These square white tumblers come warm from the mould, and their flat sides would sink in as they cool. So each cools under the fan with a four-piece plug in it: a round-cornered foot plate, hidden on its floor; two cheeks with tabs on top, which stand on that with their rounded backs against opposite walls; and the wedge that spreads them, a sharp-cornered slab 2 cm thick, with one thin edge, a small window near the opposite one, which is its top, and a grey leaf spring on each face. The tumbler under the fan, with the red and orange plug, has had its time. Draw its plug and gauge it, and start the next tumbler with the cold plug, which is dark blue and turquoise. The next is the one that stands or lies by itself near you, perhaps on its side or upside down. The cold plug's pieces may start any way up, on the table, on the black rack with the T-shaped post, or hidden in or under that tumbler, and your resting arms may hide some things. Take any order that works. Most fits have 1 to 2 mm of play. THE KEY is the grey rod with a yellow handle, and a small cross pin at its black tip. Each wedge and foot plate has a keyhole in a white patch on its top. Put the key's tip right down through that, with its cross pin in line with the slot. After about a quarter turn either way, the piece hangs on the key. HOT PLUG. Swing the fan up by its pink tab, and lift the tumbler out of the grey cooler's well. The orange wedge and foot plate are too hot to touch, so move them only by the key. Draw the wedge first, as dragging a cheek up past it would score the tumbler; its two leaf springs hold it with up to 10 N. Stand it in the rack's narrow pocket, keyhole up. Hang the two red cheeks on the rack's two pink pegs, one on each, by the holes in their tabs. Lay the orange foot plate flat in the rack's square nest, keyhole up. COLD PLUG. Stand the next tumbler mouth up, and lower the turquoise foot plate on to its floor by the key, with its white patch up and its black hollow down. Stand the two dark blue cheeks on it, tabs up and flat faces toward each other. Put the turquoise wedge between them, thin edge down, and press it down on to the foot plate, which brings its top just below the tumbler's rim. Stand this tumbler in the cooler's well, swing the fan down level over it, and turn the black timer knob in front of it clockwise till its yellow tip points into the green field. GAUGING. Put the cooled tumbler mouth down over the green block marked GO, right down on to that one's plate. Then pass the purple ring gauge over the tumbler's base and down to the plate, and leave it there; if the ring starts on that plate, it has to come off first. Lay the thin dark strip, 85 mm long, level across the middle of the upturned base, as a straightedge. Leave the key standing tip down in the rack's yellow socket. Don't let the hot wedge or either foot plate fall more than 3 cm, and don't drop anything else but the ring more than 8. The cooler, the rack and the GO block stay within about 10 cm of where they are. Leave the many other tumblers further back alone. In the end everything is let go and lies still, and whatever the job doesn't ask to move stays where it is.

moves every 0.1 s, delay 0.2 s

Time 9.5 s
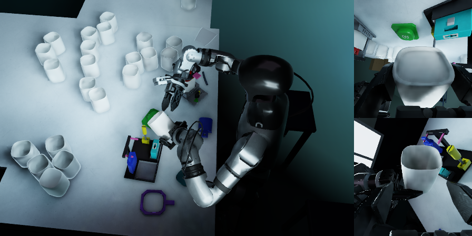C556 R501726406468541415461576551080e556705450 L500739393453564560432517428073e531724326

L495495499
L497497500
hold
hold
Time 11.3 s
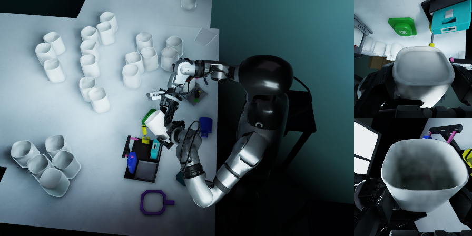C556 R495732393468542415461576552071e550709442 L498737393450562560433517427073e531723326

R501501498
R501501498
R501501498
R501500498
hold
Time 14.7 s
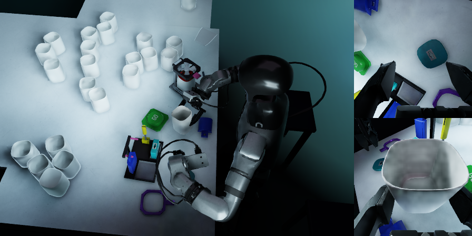C556 R515754415442543431427509567071e586723454 L517756363521589539534531411079e539714312

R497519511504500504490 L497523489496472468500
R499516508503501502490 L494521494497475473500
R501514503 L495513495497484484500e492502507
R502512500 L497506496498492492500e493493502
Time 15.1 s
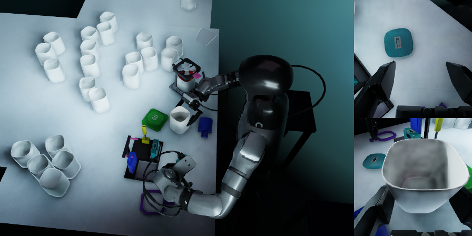C556 R513760419439542433426501567071e586726451 L516764359539581544565509425079e537716315

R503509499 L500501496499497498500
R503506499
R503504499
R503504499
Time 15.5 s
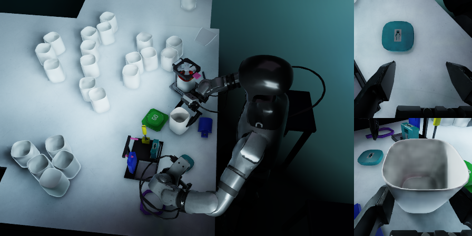C556 R513763419439542433426500568071e585727450 L516766358543578546573500431079e535716317

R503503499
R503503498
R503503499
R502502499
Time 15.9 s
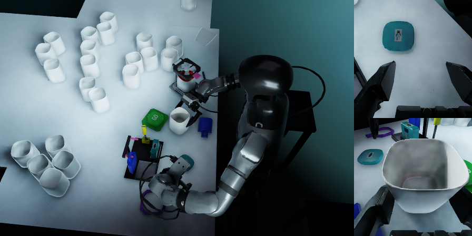C556 R513763419439543433426500568071e586727450 L516766358543578547573501432079e535716316

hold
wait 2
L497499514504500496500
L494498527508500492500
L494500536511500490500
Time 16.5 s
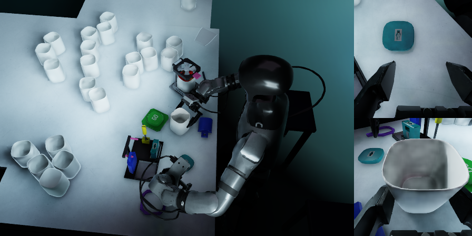C556 R513764419439543433426500567071e586728450 L515766359543577547573501432079e534717318

L496503535510500490500
L506512530506500494500e491509519
L514519525502500497500e496506511
L517520517
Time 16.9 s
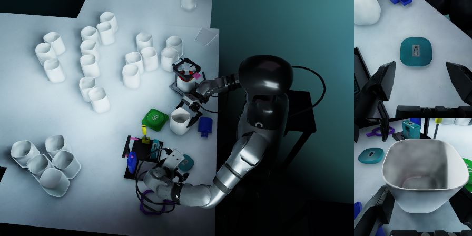C556 R513764419439543433426500567071e586728450 L514766371550566556574502432079e531722325

L514515516
L508509509500502500473
L504504505500502500473
L502501503500501500484
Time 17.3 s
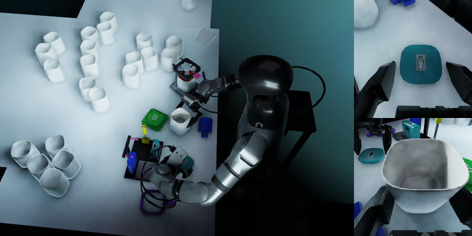C556 R513764419439543433426500567071e586728450 L518772376551565557574501433074e530724327

L502501502500501500489
L502501502500501500489
L502501502500501500488
L501501501
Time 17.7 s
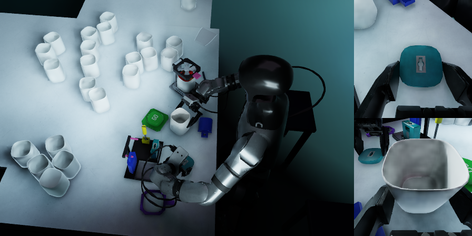C556 R513764419439543433426500567071e586728450 L518772377551565557574501433065e530724327

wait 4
L501495500
L501489501
L498480504500491500490
L494472509501481500490
L491472514502469500490
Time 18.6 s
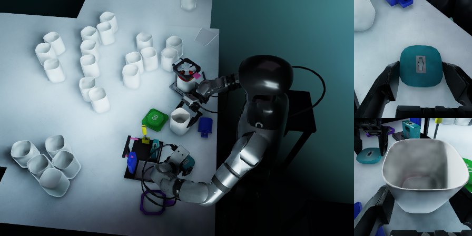C556 R513764419439543433426500567071e586728450 L519771377551565556574500432065e531723325

L490474520503463500490
L488481521503460501490
L487485520502459501490
L487490519502459501490
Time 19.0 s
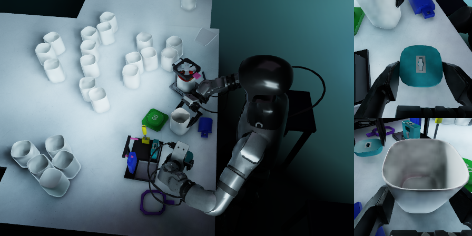C556 R513764419439543433426500567071e586728450 L517764380528566570593500463065e535717317

L487492517501458501490
L487494516501459501490
L489495515501460501490
L490500512501463501490e513537515
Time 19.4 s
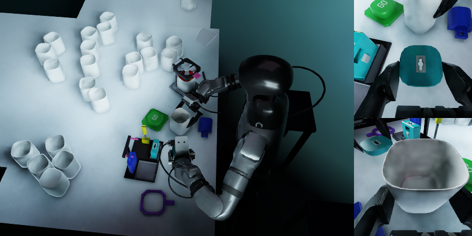C556 R513764419439543433426500567071e586728450 L512762387485565575598501519065e540718314

L491504509500466500490e515541521
L491508505499471501490
L491511503498475501490
L494514502499481501490
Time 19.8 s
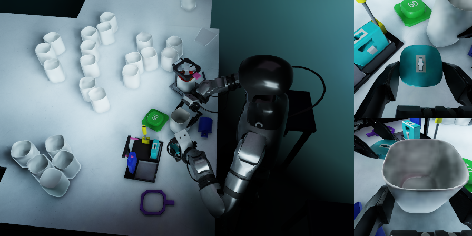C556 R513764419439543433426500567071e586728450 L510763391459564565584499554065e544728319

L497516502499485500490
L497514500499491501490
L499512501500496501490
L500510500
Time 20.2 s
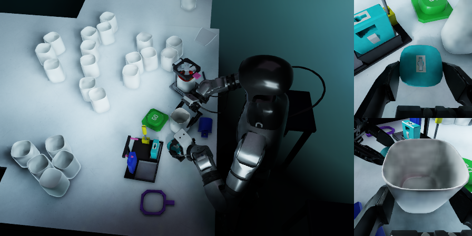C556 R513764419439543433426500567071e586728450 L508769393445565552568500573065e548736326

L501508501
L502504502
L502501502
L502499502
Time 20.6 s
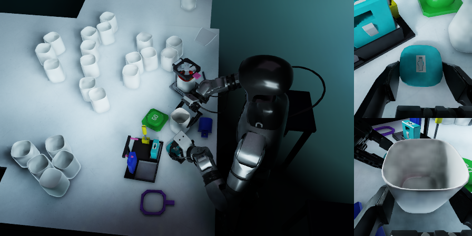C556 R513764419439543433426500567071e586728450 L507772392443565550567501574065e549737326

L503499502
L503500502
L502500502
L502500502
hold
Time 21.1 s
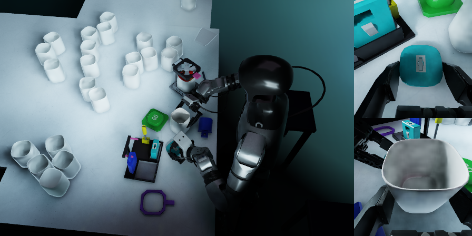C556 R513764419439543433426500567071e586728450 L507772392443565551567501574065e549737326

hold
hold
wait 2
L500499500500500500514
L500499500500500500514
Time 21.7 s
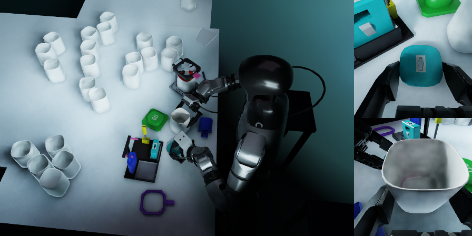C556 R513764419439543433426500567071e586728450 L508772392443564551568501574065e549737326

L500500500500500500511
hold
hold
hold
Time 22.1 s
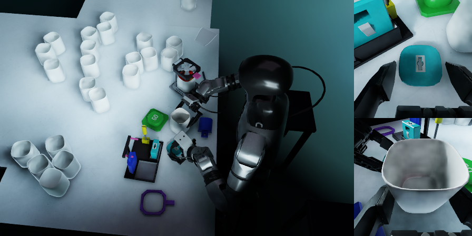C556 R513764419439543433426500567071e586728450 L508772393444565552568501573077e549737326

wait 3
L502494497
L505488494
L508480490
L509475488
L499468492501493503500
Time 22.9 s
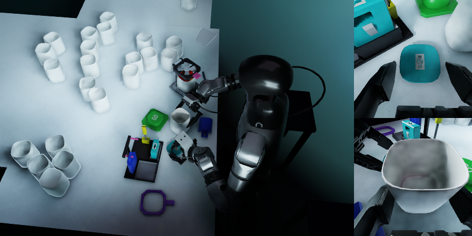C556 R513764419439543433426500567071e586728450 L509770391444565551568501573077e549737325

L489462497502487504500
L471460508503477506460
L459461515503469508460
L450468519503465508471
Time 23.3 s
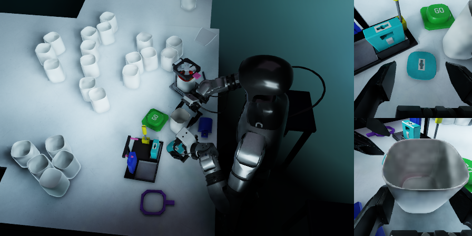C556 R513764419439543433426500567071e586728450 L507759390436561546559501581071e549737328

L447475515500464507490
L449486510499471506500e487495556
L454494507499478505500e491492543
L470500499498487503500
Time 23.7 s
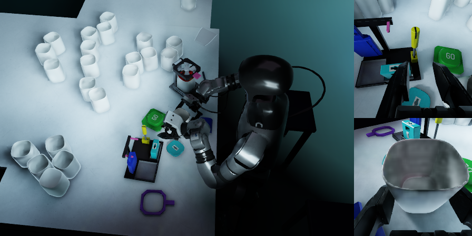C556 R513764419439543433426500567071e586728450 L489745399417552519521498598036e541740350

L484499498498494502500
L496498500
L498495503
L498494503
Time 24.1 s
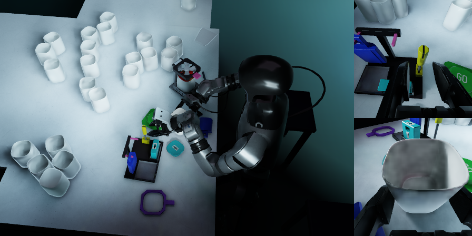C556 R513764419439543433426500567071e586728450 L482747398415552507509501600036e540739358

L499495503
L499497502
L500498502
L500499502
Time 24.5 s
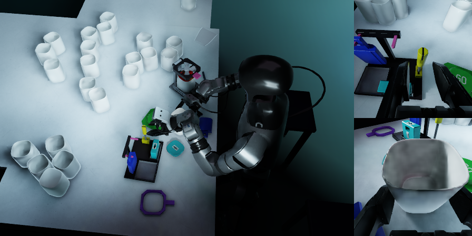C556 R513764419439543433426500567071e586728450 L481746398414551507509501600036e540739358

hold
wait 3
L492504501
L483509503
L481511502
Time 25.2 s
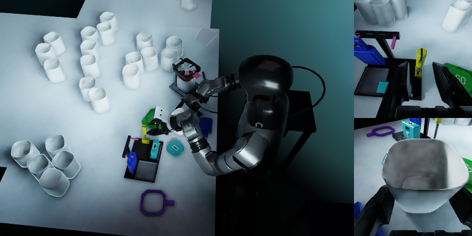C556 R513764419439543433426500567071e586728450 L481746399414550508510501600036e539739358

L483511499
L491507499500499501471
L495502498500499501471
L498499498500499501483
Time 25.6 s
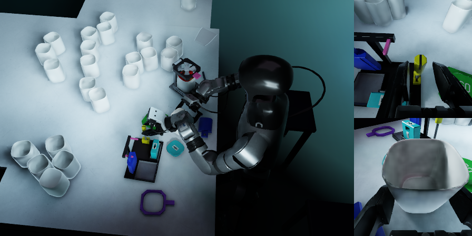C556 R513764419439543433426500567071e586728450 L476749400414551509510501599030e537737359

L499500498500500500492
L499500499500500500492
L499500499500500500492
hold
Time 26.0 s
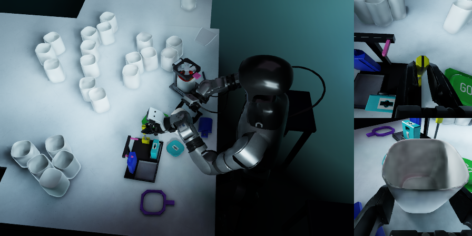C556 R513764419439543433426500567071e586728450 L475749400414550508510501600016e537737359

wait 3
L500491499
L500482499
L500470499
L500464499
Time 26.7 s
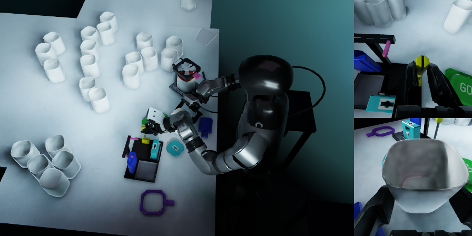C556 R513764419439543433426500567071e586728450 L475748400414550509510501599016e537737359

L510464501502507503490
L520469506504517506490e505504498
L536468514504527509490e509509494
L546465519504533510490
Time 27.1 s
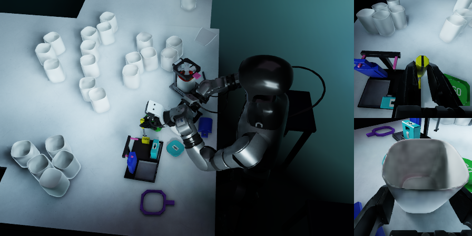C556 R513764419439543433426500567071e586728450 L476736400413548513514500599016e534734361

L558471521501536505490
L565481517498535501490
L556510498495527495490
L546536480492520490490e502502435
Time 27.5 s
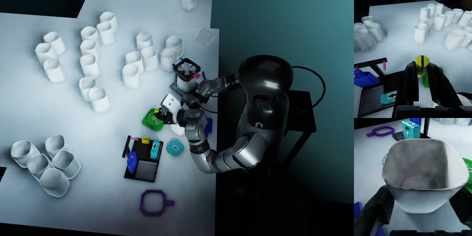C556 R513764419439543433426500567071e586728450 L491725405419539545548499588016e536736357

L533547477496513488490e523510446
L517541474497507492490
L507528483501503495490
L498520483
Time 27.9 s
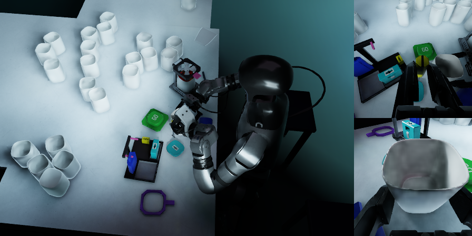C556 R513764419439543433426500567071e586728450 L506736399435550557567501574016e538737340

L497515491
L497514494
L498508498
L500506498
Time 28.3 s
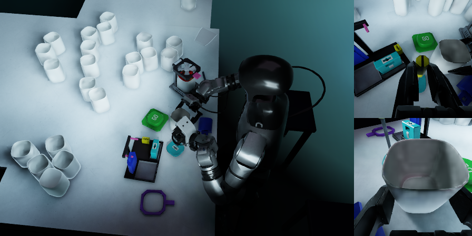C556 R513764419439543433426500567071e586728450 L506744394438551559568498573016e546739333

L501503499e499498496
L501503498e499498496
L501503499
L501503499
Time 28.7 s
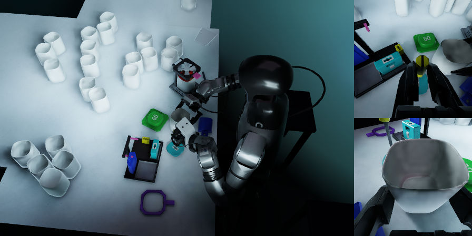C556 R513764419439543433426500567071e586728450 L506745394437551559568499574016e547739331

L501503499
L501502499
hold
hold
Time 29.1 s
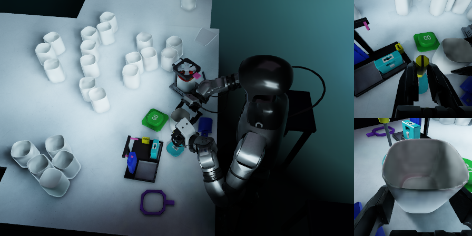C556 R513764419439543433426500567071e586728450 L506745394437551558567499574016e547739331

hold
hold
L500502499500500502490
L501504497500500504490
L500505498500500505490
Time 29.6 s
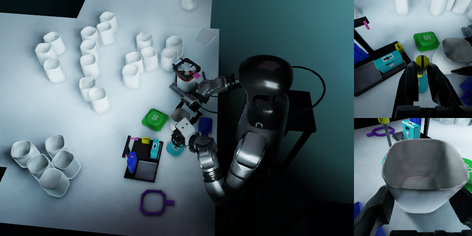C556 R513764419439543433426500567071e586728450 L506746394437551558567498574016e548739331

L498504500501500504490
L498504502
L498506501
L499507501
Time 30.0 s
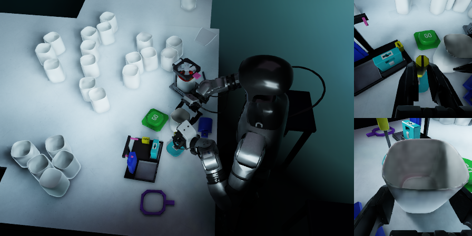C556 R513764419439543433426500567071e586728450 L507748393436549559567500574016e551739328

L499508500e499496494
L498504500e497496495
hold
hold
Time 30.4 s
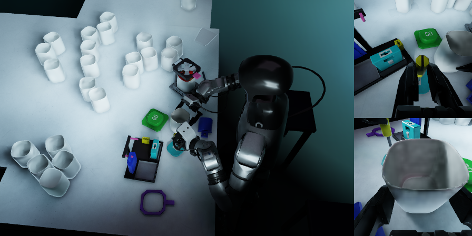C556 R513764419439543433426500567071e586728450 L506751393436549558567500574016e551738327

hold
hold
L500499500499506501490
L500499501499511501490
L500499501499519500490
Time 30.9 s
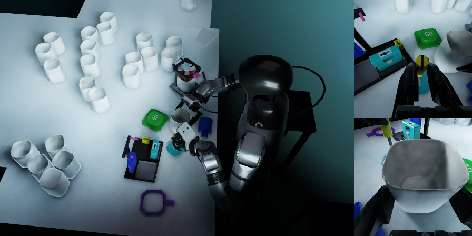C556 R513764419439543433426500567071e586728450 L506751394436549559568500573016e550737325

L500499501500524500490
L500498500500527500490
L500498501501527500490
L500498501501528499490
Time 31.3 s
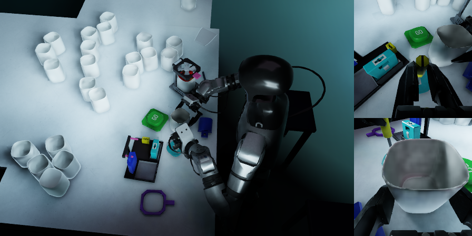C556 R513764419439543433426500567071e586728450 L507751394455550574586501551016e546730320

L500498501501528500490
L500498500501529500490
L500498499501529500490
L500499498500529501490
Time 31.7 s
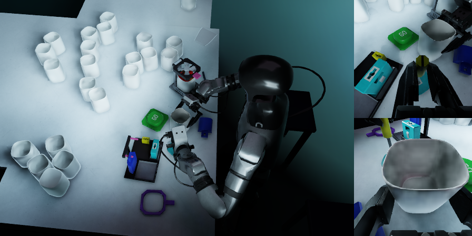C556 R513764419439543433426500567071e586728450 L508751395480550584597500523016e541724317

L500499498500528501490
L499499498500528501490
L500498498501528500490
L500499497501529500490
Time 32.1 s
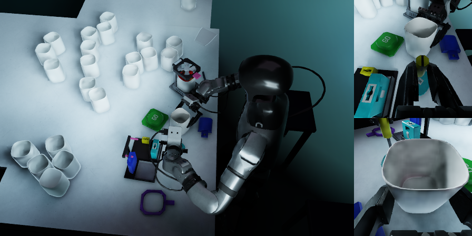C556 R513764419439543433426500567071e586728450 L509751395511550586599500487016e535722320

L499499496500529500490
L498499497500523500490
L498499496500518500490
L498498497501509501490
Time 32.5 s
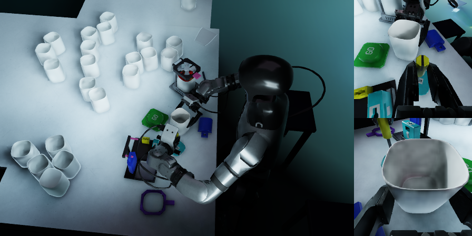C556 R513764419439543433426500567071e586728450 L510751395544550575586500450016e528722329

L497498498501504501490
L497498499
L497497499
L497497500
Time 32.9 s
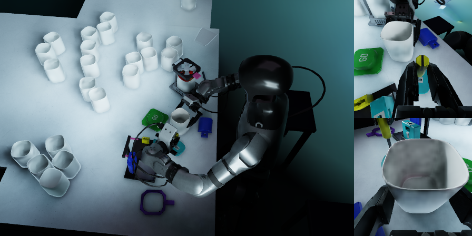C556 R513764419439543433426500567071e586728450 L511751395550549571582501442016e525722334

L497497500
L497497500
L497498500
L498498500
L498498500
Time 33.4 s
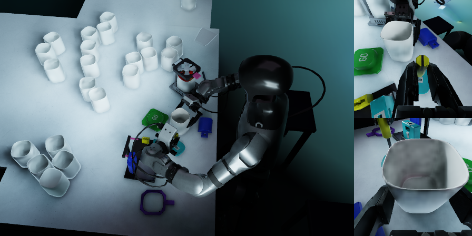C556 R513764419439543433426500567071e586728450 L510751395550549571582501442016e525722334

L499498500
hold
hold
hold
